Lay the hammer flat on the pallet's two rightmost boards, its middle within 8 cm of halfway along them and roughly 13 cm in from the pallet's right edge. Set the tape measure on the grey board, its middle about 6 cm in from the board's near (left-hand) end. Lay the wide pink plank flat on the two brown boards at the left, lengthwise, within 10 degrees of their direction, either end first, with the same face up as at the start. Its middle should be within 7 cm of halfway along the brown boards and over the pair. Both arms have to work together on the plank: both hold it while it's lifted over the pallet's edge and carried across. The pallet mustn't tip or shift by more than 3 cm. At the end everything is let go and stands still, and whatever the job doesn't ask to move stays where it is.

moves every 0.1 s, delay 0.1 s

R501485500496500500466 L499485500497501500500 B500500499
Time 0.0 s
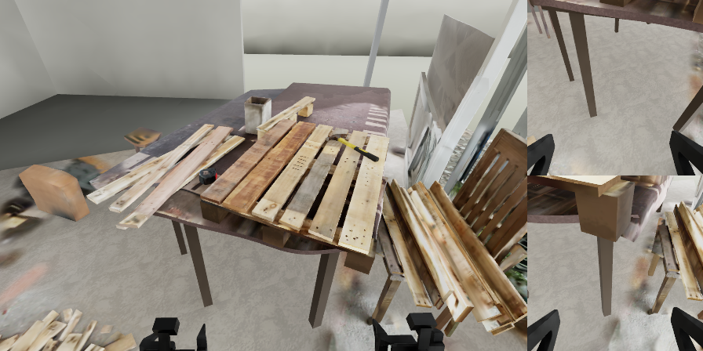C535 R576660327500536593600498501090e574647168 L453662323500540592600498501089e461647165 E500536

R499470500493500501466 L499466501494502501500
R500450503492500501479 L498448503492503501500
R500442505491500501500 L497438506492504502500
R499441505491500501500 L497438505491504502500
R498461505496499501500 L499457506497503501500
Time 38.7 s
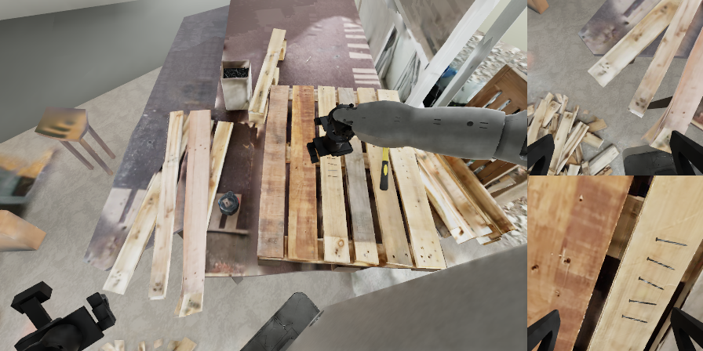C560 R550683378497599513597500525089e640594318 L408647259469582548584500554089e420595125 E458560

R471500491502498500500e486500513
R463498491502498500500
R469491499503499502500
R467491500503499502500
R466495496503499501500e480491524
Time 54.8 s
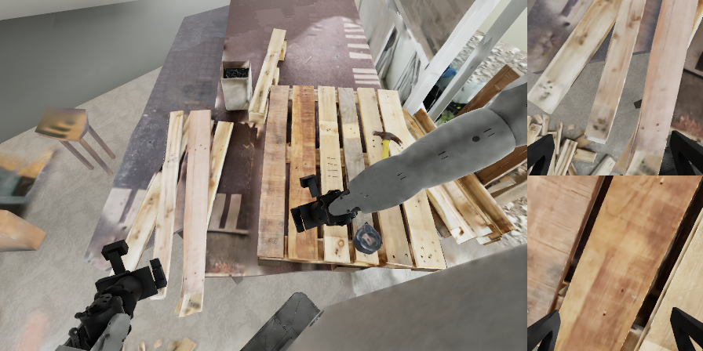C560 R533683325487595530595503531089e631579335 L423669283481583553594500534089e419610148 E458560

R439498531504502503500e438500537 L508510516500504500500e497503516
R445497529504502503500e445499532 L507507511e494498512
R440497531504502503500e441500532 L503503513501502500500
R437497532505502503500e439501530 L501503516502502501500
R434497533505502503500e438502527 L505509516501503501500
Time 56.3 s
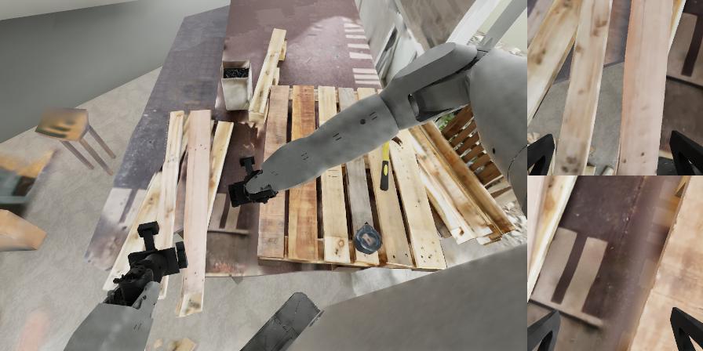C560 R487687345484591538596506526089e588585350 L432683299489583555598500520089e418616165 E458560

R470500512501501501500 L504505515501503501500
R463501519502502502500 L502507517501503501500
R471497510 L505504513
R472498507501500502500 L508507511500502499500
R469500511 L507511511500503500500
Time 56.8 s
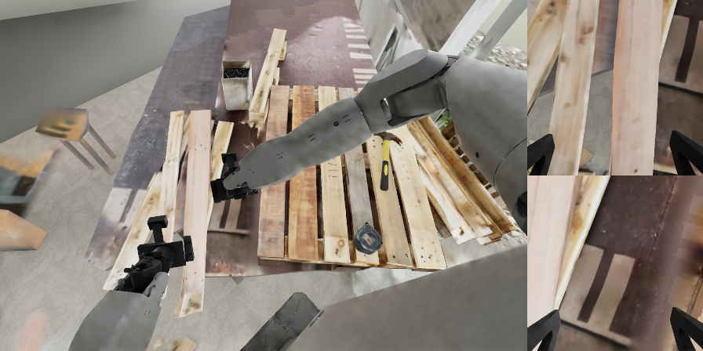C560 R474688350483590539597508524089e577589350 L434687305491582556599500516089e417617171 E458560

R465502517502502501500e475514493 L505513513
R473498509e484512493 L505506510
R473500507 L506507510501502500500e499499512
R475507507500500500500 L505511510e499499513
R468505516e476516488 L502514511500502500500
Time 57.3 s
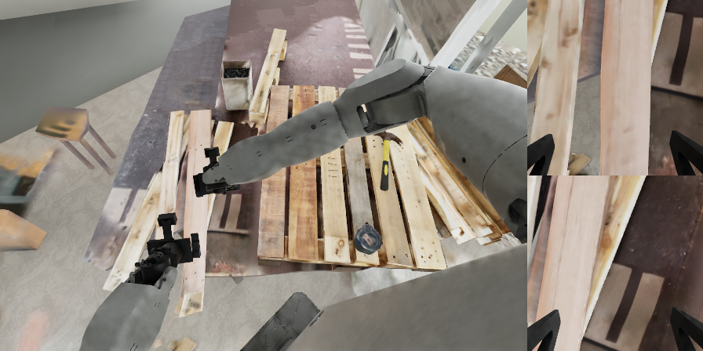C560 R461688356483589541597508523089e567593348 L438693308493582556599500512089e419618176 E458560

R475500508501501501500e485514490 L502506510
R476505504 L503507509
R475511506501501500500 L504513507500501501500
R466508516502502501500e472521481 L505518508
R474502508e483519483 L505510506500502500500
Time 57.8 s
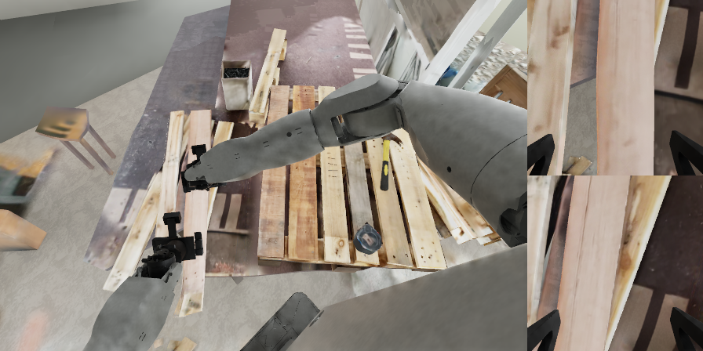C560 R448691362483588544598508520089e556598343 L438700312493582556599501511089e420620181 E458560

R482516500500502498500 L503509505
R488529500500503495500 L502511505
R487528507501505496500 L500513504
R482516501500503498500e475514479 L504511504
R486513499500502499500e481513481 L504507503
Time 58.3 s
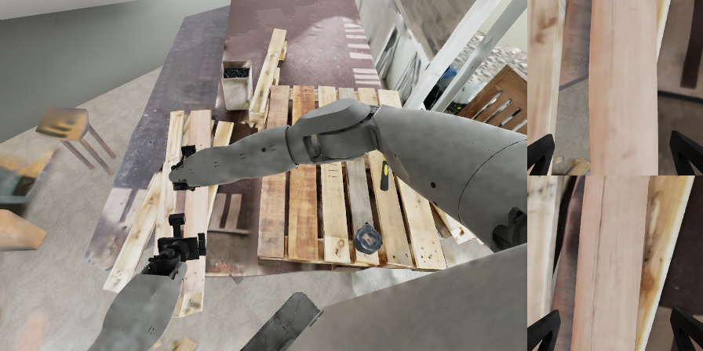C560 R439700366489588546599505515089e544606335 L439706314494583556600501510089e422622184 E458560

R494515499500502498500 L503506502
R500516498500502497500 L502506501
R501513500 L501505501
R498508501500501499500 L502503502
R497506502500501499500 L502502502
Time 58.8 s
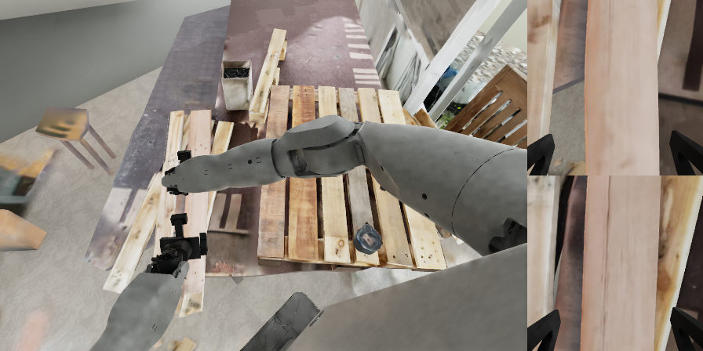C560 R436706366493588547599502511089e537610328 L439709315494582556600501510089e423622185 E458560

R497506500 L502502501
R496507499500501499500e493507489 L502502501e505503499
R498507499e493507488 L502503501e505503499
R500506498 L503502500
R500502498 L503502499
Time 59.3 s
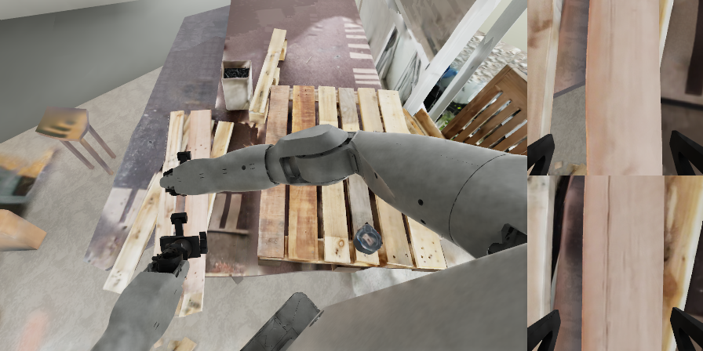C560 R435709366495588547600501509089e533612325 L439709316493582557600502510089e424623186 E458560

L502501499
R500498502 L502500499
R500498502 L502500499
R500498502 L503500499
R500498501 L502500499
R500498501
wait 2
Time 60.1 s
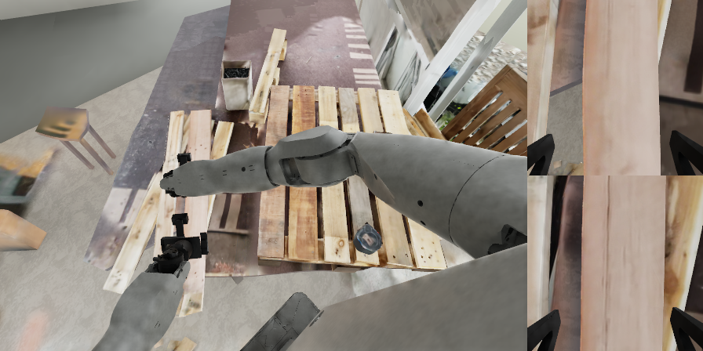C560 R435709366495588547600500510089e533613324 L439710315494582557600501509089e424624186 E458560

hold
R501502500 L502502501
R502505501 L503504501
R504506501 L504506501
R503505499 L503504501
R503507497 L502504501
R502508499 L501504501
R502508499500501500500 L502506501
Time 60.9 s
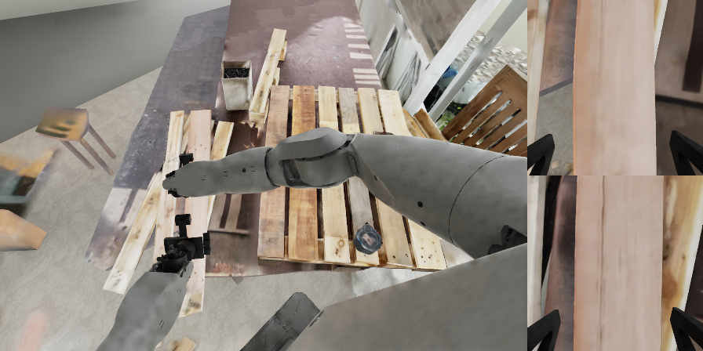C560 R436712367495588547600500509089e533613324 L441712316494582557600501509089e426625187 E458560

R502506498 L502504500
R501506498 L501504500
R500507498 L500504501
R501508499 L499506501
R501506498 L500504501
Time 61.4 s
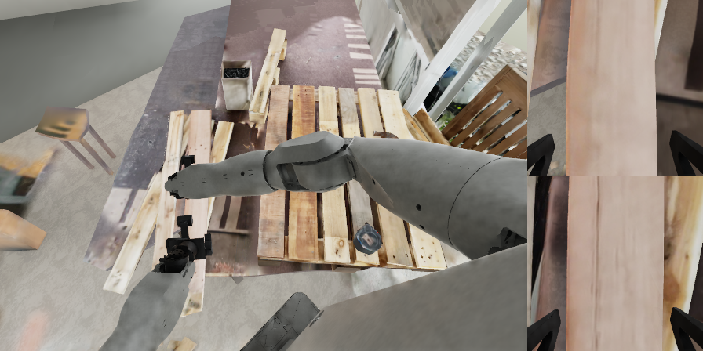C560 R437715367496588547600500509089e532614322 L441715316494582557600501509089e427625188 E458560

R500506498 L500505500
R500507499 L500505500
R500508498 L499506500
R500506497 L500504500
R500505497e499505492 L500503501
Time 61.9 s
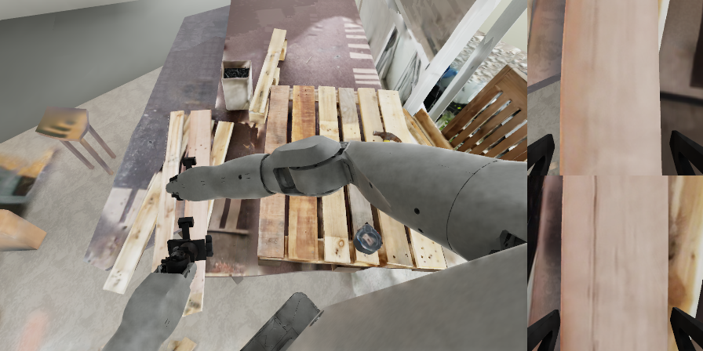C560 R437718367496588547600500508089e530615320 L441718316494582557600501509089e428626189 E458560

R500505498e499505492 L500503501
R502507496 L499502501
R502505496 L500501500
R501502497500500500460 L499500500501501500460
R500501499500500500460 L499500500501501500460
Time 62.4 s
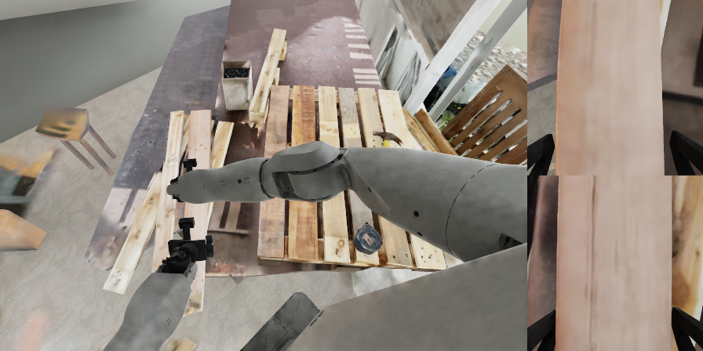C560 R437720367496588547600500509085e530617317 L441720316494582557600501509082e428626189 E458560

R500500499500500500460 L499499500500500500460
R499500499500500500460 L500499500500500499460
R500500500500500500460 L500500500500500500460
L500500500500500500460
hold
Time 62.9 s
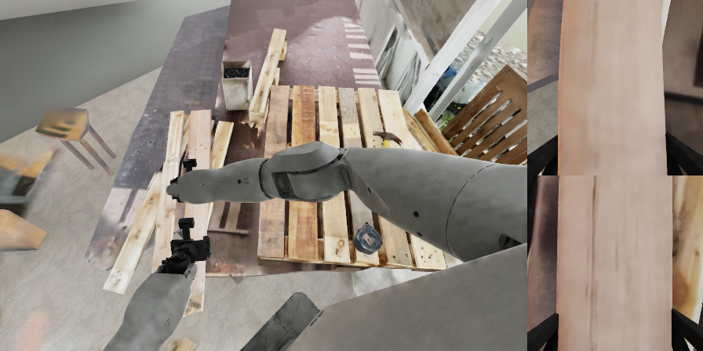C560 R437720367496588548600499509081e531616319 L441720316494582557600501509074e428626188 E458560

hold
R501481498 L501485498
R502462495 L502470495
R510453492499500502490 L511459494500500502490
R514449496500500505490 L515457495501500505490
R524445502501501506490e537445560 L525459497501501506490
R539446505502502506490e550451554 L535461501502502506490
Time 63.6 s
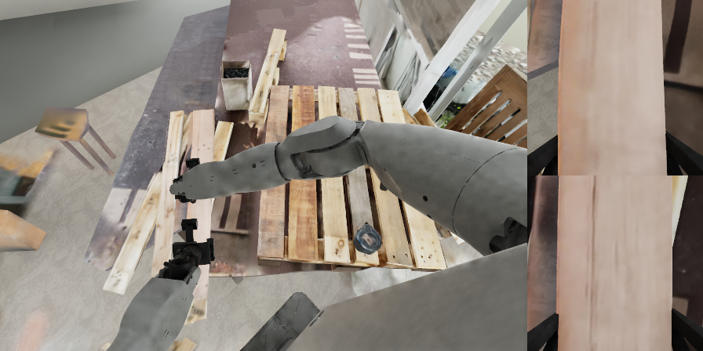C560 R443710361495589546600501509081e541609331 L447709310493584554600503509074e426625183 E458560

R548450503501502507490e560459545 L544464502502503506490e515510496
R555455501501503506490e566467535 L547466501502503506490e518512498
R555463499500503505490e565474526 L547473499502503505490
R553467498500503505490e561479519 L543478499501503504490
R542471500500502504490e551483512 L534482501501503503490
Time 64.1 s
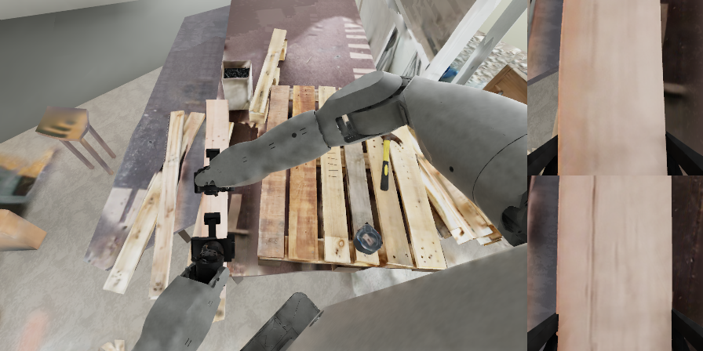C560 R461695361489588546599509507081e561596346 L464695310487582556599511507074e431628181 E458560

R537477500501502503490e545487508 L530486501501502503490
R534484499500502503490 L529491500
R527488497 L525494499
R528490498 L526496499500501501490
R530492499501501502490e536500495 L527498500
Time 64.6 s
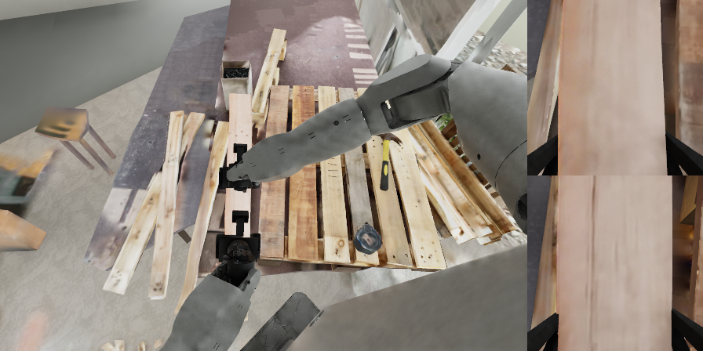C560 R481690361489588547599511503081e581590349 L482690310488581557599513503074e438633183 E458560

R526493498e534503493 L525499500500501501490
R530495497500502501490 L527500499499501501490
R537498496 L531500499499502500490
R530494498500501501490 L527498501
R527492504500501501490e533499490 L526497506500501500490
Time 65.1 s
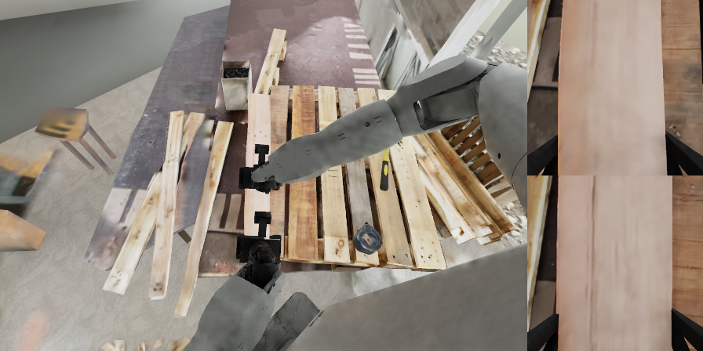C560 R497690360490588547599511499081e596589347 L496690309490581557599513499074e445637186 E458560

R528492510501501501490e533500488 L526498511500501500490
R528494509501502500490e530497490 L524499511500502500490
R531498512499502498490 L526500516499502498490e523507514
R527497519499502497490 L523499522499502497490e523506518
R518493524 L516497524500501498490
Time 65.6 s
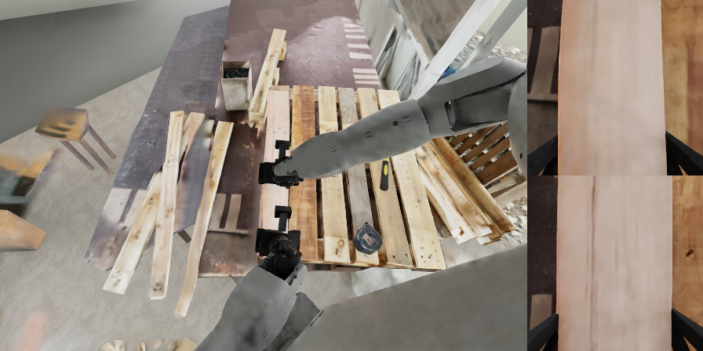C560 R511689364494588547599509496081e609588343 L509690313493582558599511496074e452640191 E458560

R515491527501501498490 L516498526500501498490
R515491531501501498490 L515497531500501497490
R512490530501501498490e509494498 L512497529500501497490
R513491529501501498490e508496498 L513497530500501497490
R515495527501501498490 L514499528500501497490
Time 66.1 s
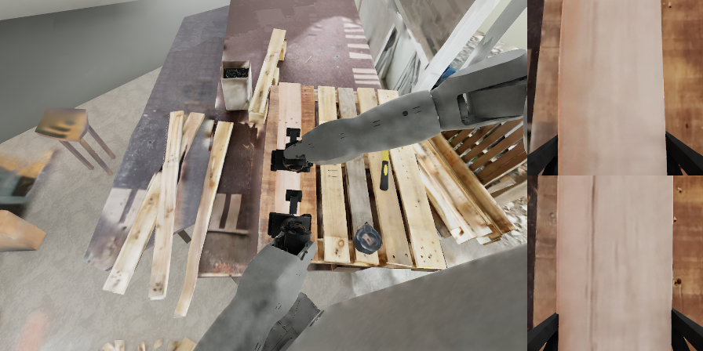C560 R523689377501588547600503493081e614584343 L519690326500582558600505493074e461641203 E458560

R515499524501501498490 L513501524
R507496515 L508498516500500499490
R503499512501500500490 L504502513500500499490
R501502511 L502505512e497494515
R501503512501500500490 L501507511500500499490e495493515
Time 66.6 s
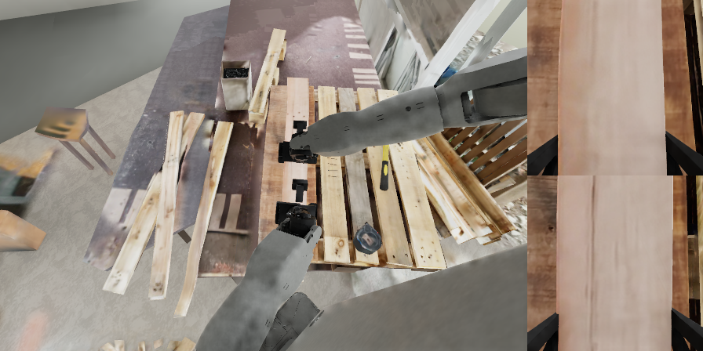C560 R529691385505588547600499492081e616583342 L525692334504582557600501492074e465640211 E458560

R499501508 L499503509
R496500506 L498502506
R494500504 L497502503
R495502503 L496502502
R495502503 L497501503
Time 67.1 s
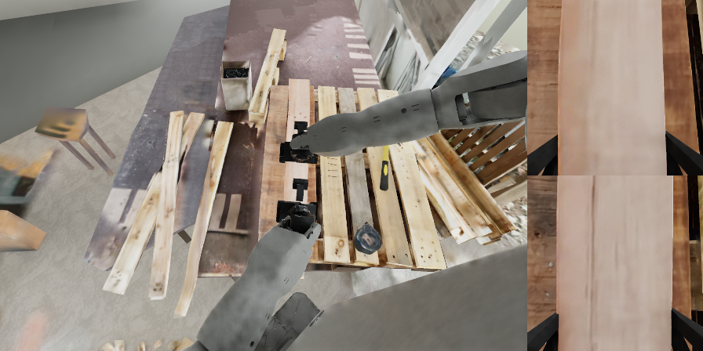C560 R531695387506588546600498491081e615585342 L526695336505582556600500491074e464639215 E458560

R496502503e499507496 L497502503e494495506
R496502503e500507496 L497502502e493495506
R497499503 L496501502
R497499500 L497500502
R496498501 L498500501
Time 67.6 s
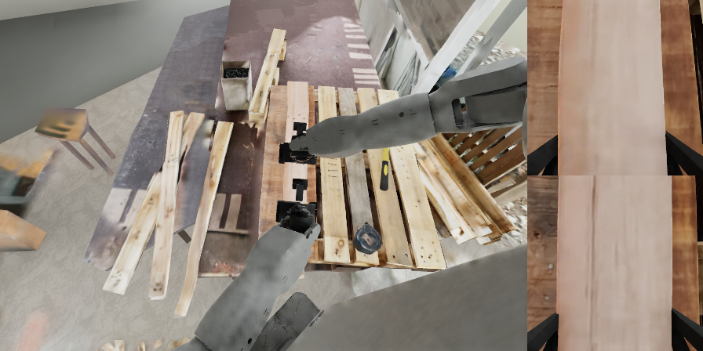C560 R530696388505588547600499491081e614587341 L526696337505582557600500491074e463638216 E458560

R496498501
R496498501
R496498501
R496498501
R497498501
R497498501500500500514 L499500501500500500518
R497498501500500500510 L499500501500500500518
R497498500500500500509 L498500500500500500516
L497499500
R502499500 L498498501
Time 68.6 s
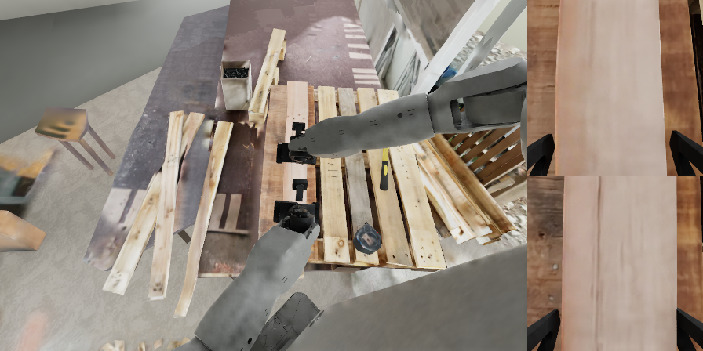C560 R529696388505588547600499492089e614587341 L526696337505582557600500491089e463638216 E458560

R502499500 L499498501
R502499500
R501484499 L499483500
R501469498 L499468498
R498458492 L500459491
R500456489 L499459486
R500461482 L498466478
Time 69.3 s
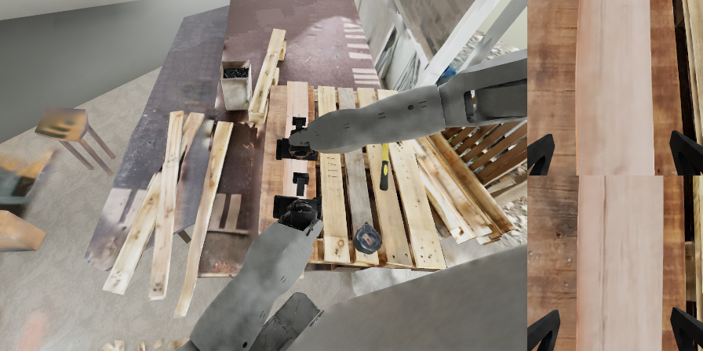C560 R528686385504588547600499492089e617582342 L525684336504581558600501491089e461638215 E458560

R499459479e497447521 L499470475
R496461484e497455517 L500484483
R496465489e498462514 L501495493
R498470493e500469510 L499502498
R499475498e501476507
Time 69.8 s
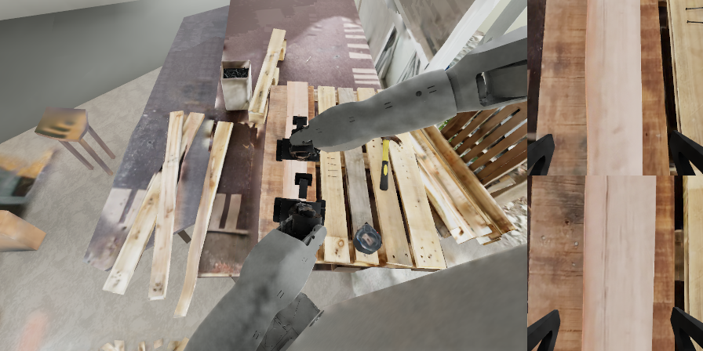C560 R528680380504588547600499493089e616573346 L525674329505581558600501491089e459639209 E458560

R500483499e502484503
R498488502
R499493502
R500497501
R501498500
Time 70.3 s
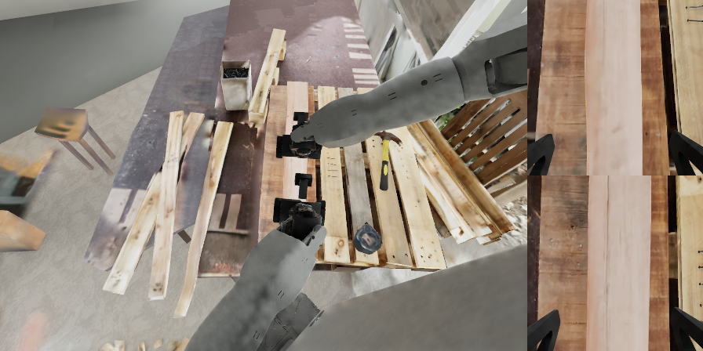C560 R528675379504588547600500492089e616568348 L525675329505582558600500491089e460639209 E458560

hold
hold
hold
hold
hold
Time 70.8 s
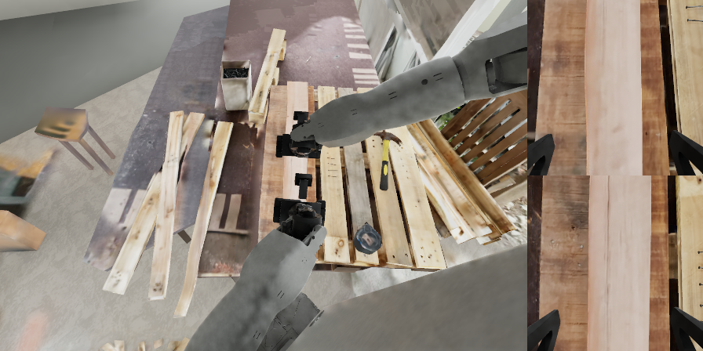C560 R527674379504588547600500492089e616567348 L525675329505582558600500491089e460639209 E458560

hold
hold
hold
hold
hold
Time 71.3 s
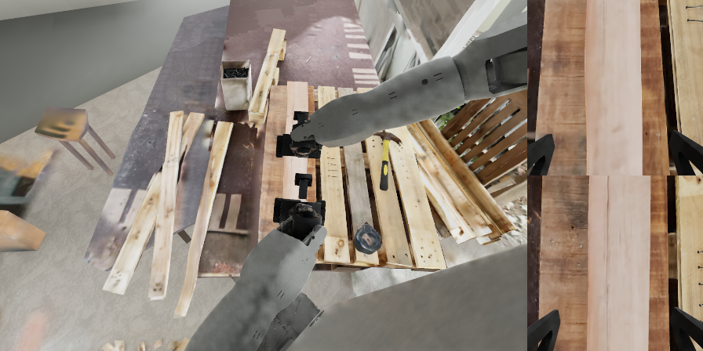C560 R528674379504588547600500492089e616567348 L525675329505582558600500491089e460639209 E458560

hold
hold
hold
hold
hold
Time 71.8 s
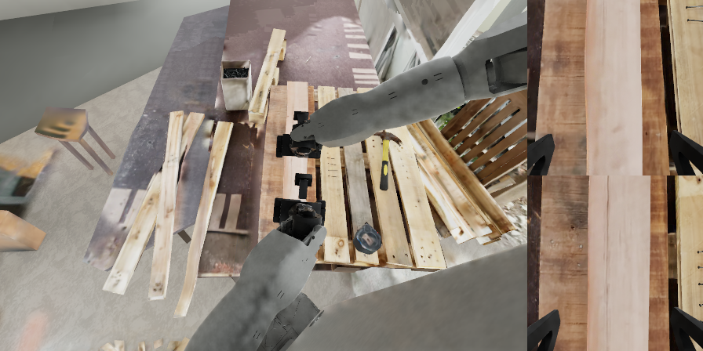C560 R528674379504588547600500492089e616567348 L525675329505582558600500491089e460639209 E458560

done
